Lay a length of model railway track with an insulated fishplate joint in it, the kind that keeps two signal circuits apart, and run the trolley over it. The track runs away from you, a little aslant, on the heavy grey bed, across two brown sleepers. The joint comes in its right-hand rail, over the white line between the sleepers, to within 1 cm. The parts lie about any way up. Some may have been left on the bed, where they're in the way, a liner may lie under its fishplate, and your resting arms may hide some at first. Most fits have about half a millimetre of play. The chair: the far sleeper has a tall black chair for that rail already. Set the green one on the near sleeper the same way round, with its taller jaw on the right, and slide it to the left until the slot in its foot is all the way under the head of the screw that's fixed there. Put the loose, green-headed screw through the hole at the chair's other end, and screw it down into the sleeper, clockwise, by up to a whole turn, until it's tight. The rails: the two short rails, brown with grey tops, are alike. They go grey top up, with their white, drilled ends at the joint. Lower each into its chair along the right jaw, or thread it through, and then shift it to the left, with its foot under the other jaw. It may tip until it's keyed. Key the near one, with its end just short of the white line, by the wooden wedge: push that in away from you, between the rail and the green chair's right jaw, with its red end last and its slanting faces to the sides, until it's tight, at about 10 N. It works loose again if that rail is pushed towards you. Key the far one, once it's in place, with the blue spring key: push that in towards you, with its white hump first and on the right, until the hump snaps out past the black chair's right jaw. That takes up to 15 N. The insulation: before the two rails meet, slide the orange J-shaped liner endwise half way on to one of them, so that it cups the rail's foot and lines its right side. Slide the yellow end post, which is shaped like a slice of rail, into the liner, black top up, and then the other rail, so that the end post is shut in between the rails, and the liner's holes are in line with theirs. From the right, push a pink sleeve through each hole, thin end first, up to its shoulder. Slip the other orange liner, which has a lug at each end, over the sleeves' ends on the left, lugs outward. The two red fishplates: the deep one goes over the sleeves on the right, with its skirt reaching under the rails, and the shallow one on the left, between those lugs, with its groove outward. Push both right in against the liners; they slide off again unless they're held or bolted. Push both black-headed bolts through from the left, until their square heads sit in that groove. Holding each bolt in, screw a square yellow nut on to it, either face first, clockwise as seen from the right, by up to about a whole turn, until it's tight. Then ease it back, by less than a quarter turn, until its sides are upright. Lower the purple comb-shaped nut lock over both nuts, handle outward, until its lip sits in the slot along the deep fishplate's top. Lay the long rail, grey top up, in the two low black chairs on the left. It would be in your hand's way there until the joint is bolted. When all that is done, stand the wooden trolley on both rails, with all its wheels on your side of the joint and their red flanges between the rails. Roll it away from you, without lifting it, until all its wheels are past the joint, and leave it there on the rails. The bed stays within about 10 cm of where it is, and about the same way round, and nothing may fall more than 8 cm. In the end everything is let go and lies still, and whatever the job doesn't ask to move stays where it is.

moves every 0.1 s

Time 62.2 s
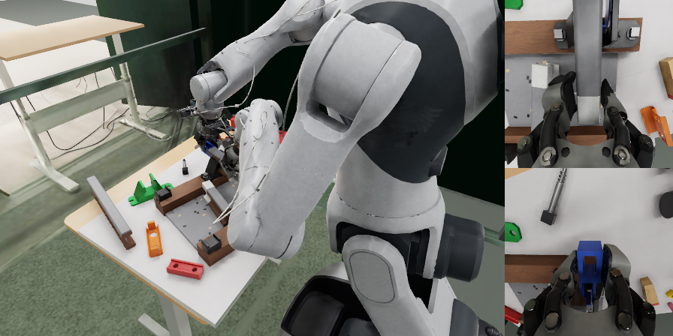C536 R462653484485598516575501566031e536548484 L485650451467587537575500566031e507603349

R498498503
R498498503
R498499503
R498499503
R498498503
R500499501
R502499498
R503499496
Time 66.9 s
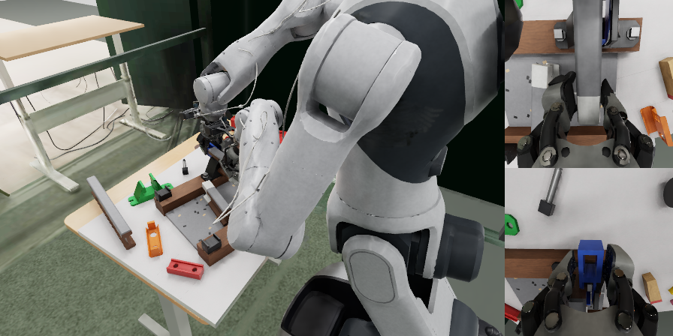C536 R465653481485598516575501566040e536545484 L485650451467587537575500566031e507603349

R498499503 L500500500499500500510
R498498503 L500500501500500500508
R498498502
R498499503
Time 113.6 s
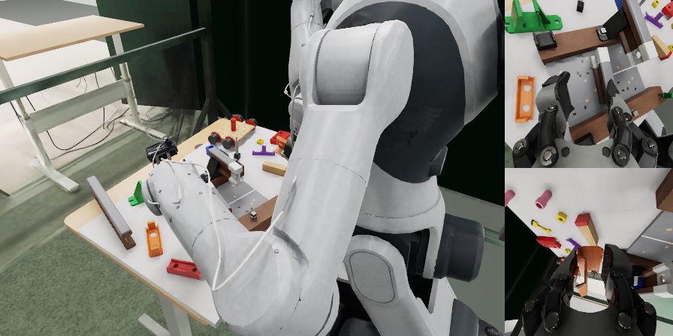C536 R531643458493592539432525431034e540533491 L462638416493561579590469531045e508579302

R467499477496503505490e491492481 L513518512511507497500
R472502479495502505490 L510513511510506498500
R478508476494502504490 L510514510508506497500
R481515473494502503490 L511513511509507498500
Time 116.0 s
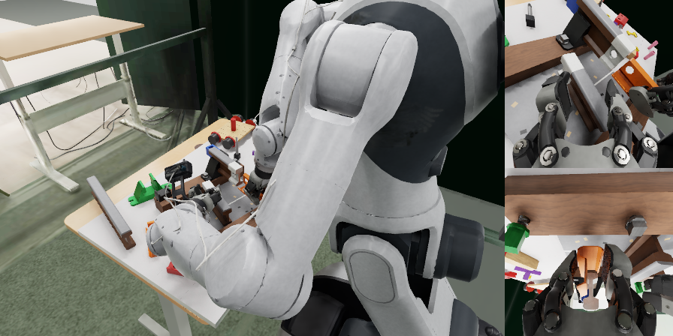C536 R504659428483596520424500435034e534552477 L473649427517531594591458498045e503588315

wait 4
R498500502500499501490
R496499504500498502490
R498499503
R498499503
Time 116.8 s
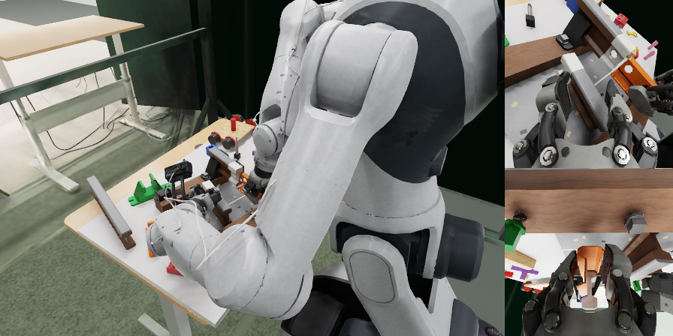C536 R503658429481596520425499434034e534552478 L473649427517531594591458498045e503588315

R498500504
R498500503
R499500503
hold
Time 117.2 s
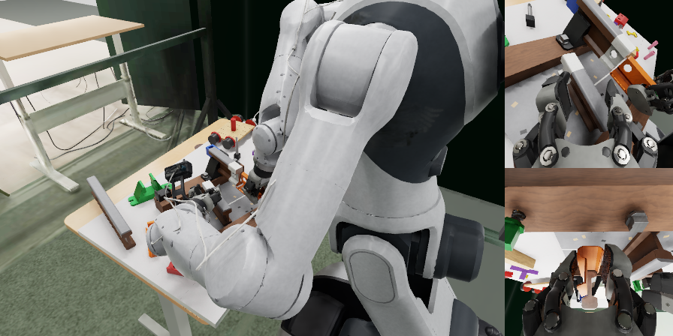C536 R503658430481596520425499434034e534552478 L473649427517531594591458498045e503588315

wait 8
R499500501
R498500502
R497500502
R497500503
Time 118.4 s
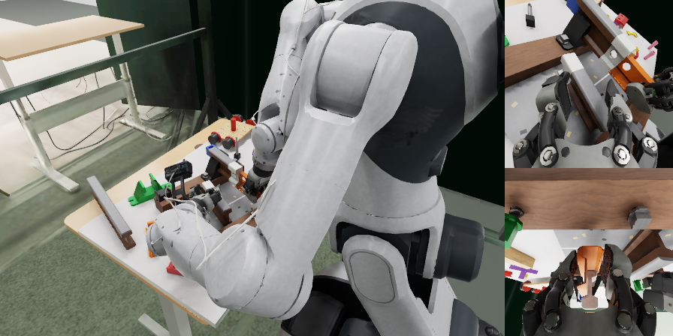C536 R502658430481596520425499434034e534552478 L473649427517531594591458498045e503588315

R497500503
R497500503
R498500502
R499500502
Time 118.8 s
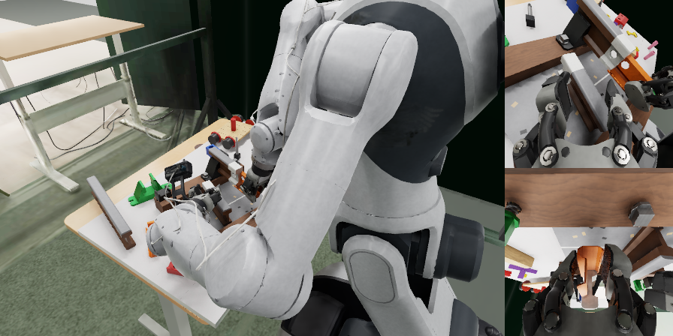C536 R502658431481596520425499434034e535552479 L473649427517531594591458498045e503588315

hold
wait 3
R498500502
R496500504
R495499505
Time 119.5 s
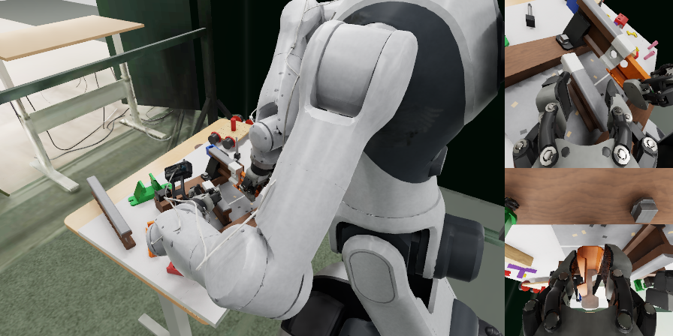C536 R501658432481596520425499434034e535551479 L473649427517531594591458498045e503588315

R495499506
R495500506
R495500506
R497500503
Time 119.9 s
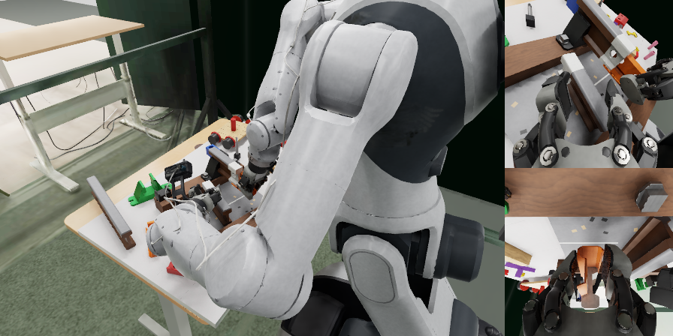C536 R499658434481596520425499434034e535551480 L473649427517531594591458498045e503588315

Re498495497
Re498495497
hold
hold
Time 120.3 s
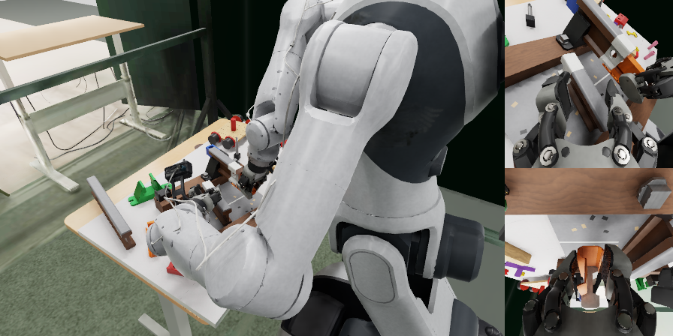C536 R499658434481596520425499434034e535550479 L473649427517531594591458498045e503588315

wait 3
R498500502
R496500504
R495500506
R494500507
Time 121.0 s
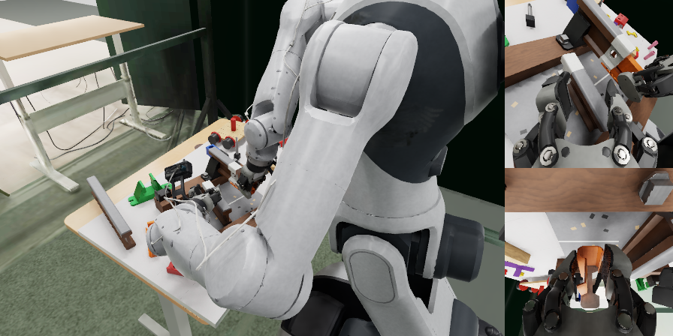C536 R498658435482596520425499434034e535550480 L473649427517531594591458498045e503588315

R494499507
R494499507
R496500505e499494499
R498500503e499494498
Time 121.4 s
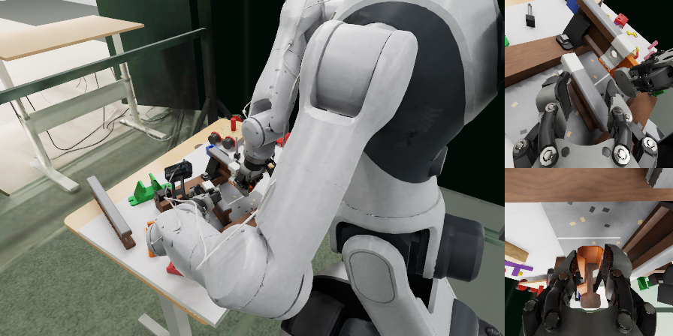C536 R497658437481596520425499434034e535549480 L473649427517531594591458498045e503588315

hold
hold
hold
R500500500500500500514
R500500500500500500510
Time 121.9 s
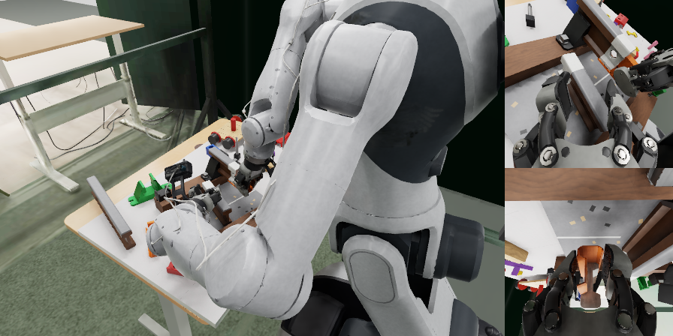C536 R496658437481596520425499434039e535548480 L473649427517531594591458498045e503588315

R500500500500500500508
hold
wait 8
R501493499
R503486497
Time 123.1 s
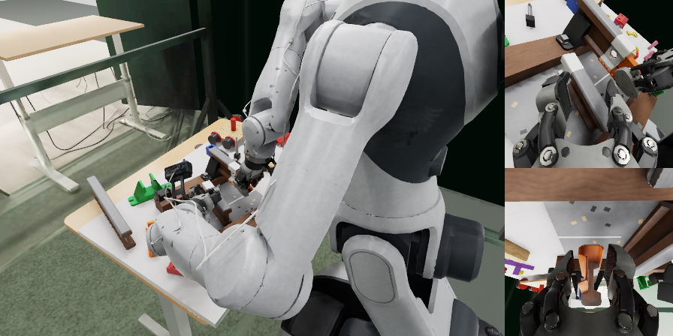C536 R497657437482596520425499434043e535547480 L473649427517531594591458498045e503588315

R502476496500501500500
R503470496500502500500
R500472498500509501500
R499477500499516501500
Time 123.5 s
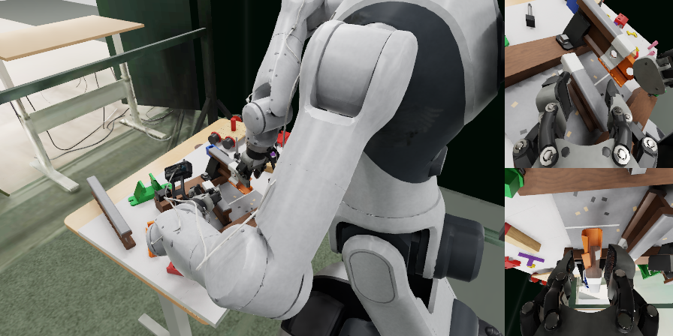C536 R499647436484596521418499442043e535540480 L473649427517531594591458498045e503588315

R498479500499518501500
R498479500500518501500
R497479500500518501500
R497479499500518501500
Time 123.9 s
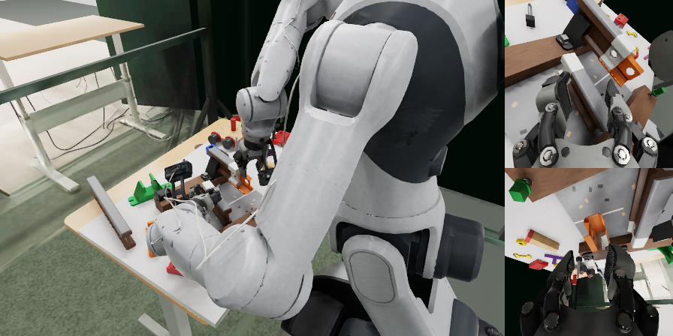C536 R499639436491596525406499467043e535536480 L473649427517531594591458498045e503588315

R497481500500518501500
R498482501500518500500
R499484503500519500500
R499485504500519501500
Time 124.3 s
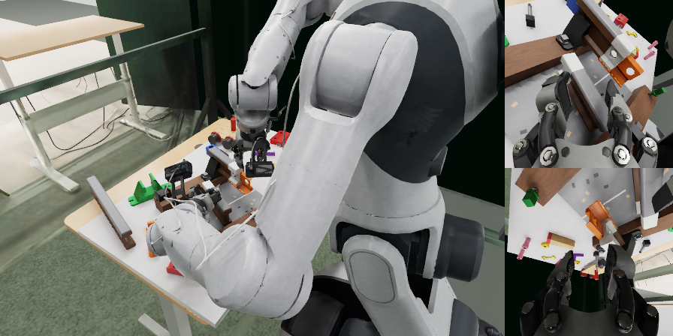C536 R500632436498596526400499495043e535533479 L473649427517531594591458498045e503588315

R501486508500518501500
R502486511500518501500e504481502
R505488517500519500500e506477505
R506490524501518501500
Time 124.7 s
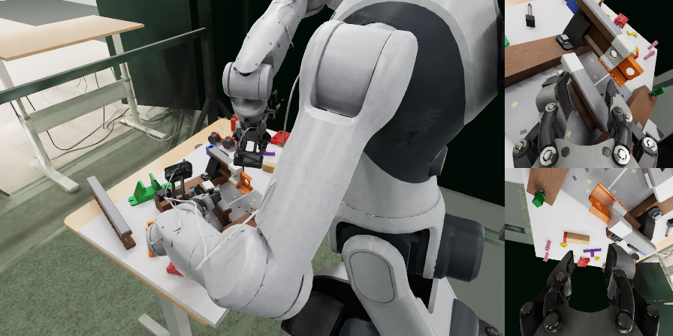C536 R502628441505597526403499522043e536528481 L473649427517531594591458498045e503588315

R509495528500518501500
R512497530500519500500
R513499532500519499500e512483515
R513499532500519499500e513481514
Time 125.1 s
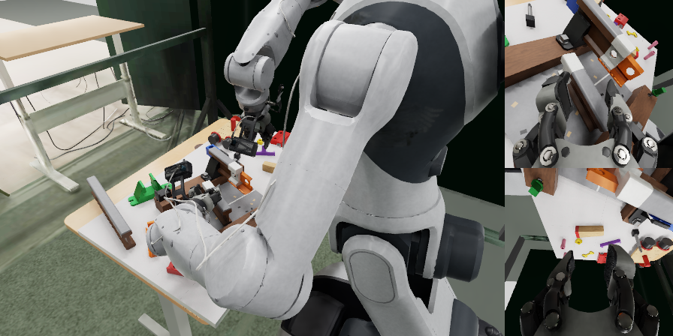C536 R507627452512597522412500548043e541524489 L473649427517531594591458498045e503588315

R510498535501519501500
R512499532500519501500
R513499531500519500500
R513500530500519500500e516492518
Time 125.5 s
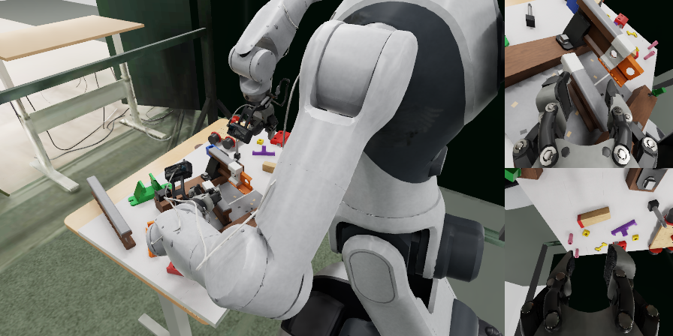C536 R512627464518597519429499570043e547521497 L473649427517531594591458498045e503588315

R512502528500520500500e515493516
R511503528500519500500
R510507524499519500500
R509510521500519500500
